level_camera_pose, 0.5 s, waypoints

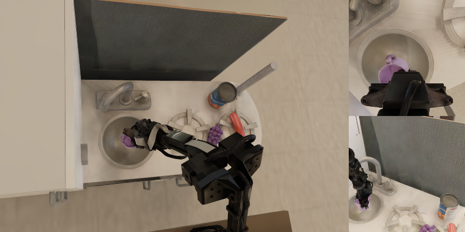R 112 727 129, 0 100 1, 90 1 -43, 5. Camera 765, 28 92 27, 96 -29 0
R528682282500600501590501457005

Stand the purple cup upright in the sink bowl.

R527690282500600501591500458000
